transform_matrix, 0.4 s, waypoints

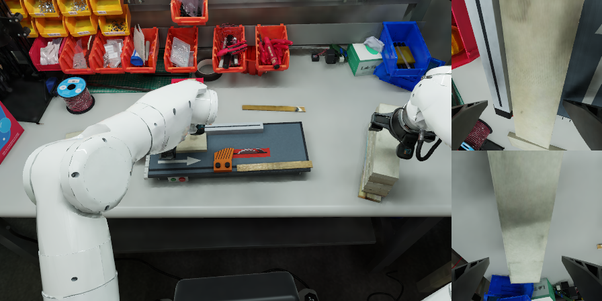R 504 -428 163, 42 -16 -89, 35 94 0, 80. L 589 181 86, 36 39 -85, -93 4 -37, 81. Camera -19 0 874, 57 0 -82, -5 -100 -4
right matrix: -0.837 0.351 0.420 0.504 0.313 0.936 -0.160 -0.428 -0.450 -0.002 -0.893 0.163; gripper: 0.080
left matrix: 0.114 -0.927 0.357 0.589 -0.921 0.036 0.387 0.181 -0.371 -0.373 -0.850 0.086; gripper: 0.081

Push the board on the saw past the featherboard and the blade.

right matrix: -0.837 0.351 0.420 0.504 0.312 0.936 -0.161 -0.428 -0.450 -0.004 -0.893 0.162; gripper: 0.081
left matrix: 0.030 -0.933 0.358 0.583 -0.988 0.025 0.149 0.263 -0.148 -0.358 -0.922 0.084
